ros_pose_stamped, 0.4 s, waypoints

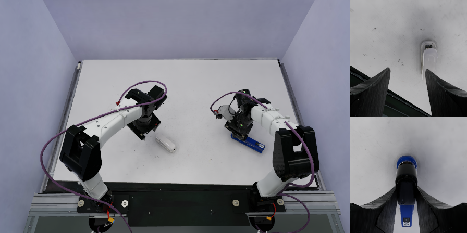R 285 -271 42, 13 13 -98, 83 -55 4, 30. L 263 135 110, 18 20 -96, 72 -69 -1, 54. Camera -157 10 951, 51 1 -86, -1 -100 -1
right_pose: {position: {x: 0.2848, y: -0.2715, z: 0.0423}, orientation: {x: -0.876, y: -0.472, z: -0.090, w: 0.027}}
right_gripper: {position: 0.0297}
left_pose: {position: {x: 0.2627, y: 0.1346, z: 0.1104}, orientation: {x: -0.912, y: -0.387, z: -0.122, w: 0.059}}
left_gripper: {position: 0.0540}

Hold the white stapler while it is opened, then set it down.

right_pose: {position: {x: 0.2812, y: -0.2625, z: 0.0389}, orientation: {x: -0.876, y: -0.472, z: -0.090, w: 0.051}}
right_gripper: {position: 0.0000}
left_pose: {position: {x: 0.2626, y: 0.1346, z: 0.1102}, orientation: {x: -0.912, y: -0.387, z: -0.122, w: 0.059}}
left_gripper: {position: 0.0542}
